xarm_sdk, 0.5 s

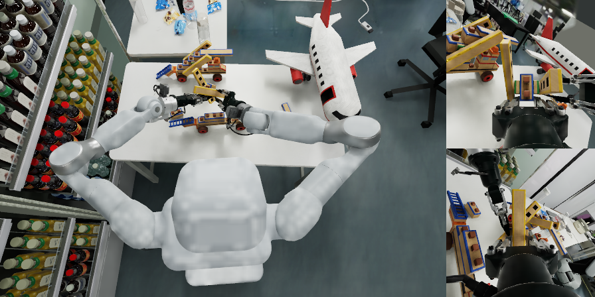R 583 -26 197, 72 49 -50, 69 -36 64, 32. L 595 14 159, 37 -82 -44, -61 -57 54, 31. Camera -27 -25 1216, 32 -1 -95, -6 -100 -1
right.set_servo_cartesian([582.9, -26.2, 197.4, 128.2, -36.0, 99.3])
right.set_gripper_position(300)
left.set_servo_cartesian([594.7, 13.9, 158.6, 129.3, -45.4, -5.8])
left.set_gripper_position(296)

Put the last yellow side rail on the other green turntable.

right.set_servo_cartesian([581.0, -28.4, 200.7, 127.4, -37.8, 102.2])
right.set_gripper_position(0)
left.set_servo_cartesian([595.8, 13.6, 160.7, 128.4, -45.6, -5.7])
left.set_gripper_position(0)
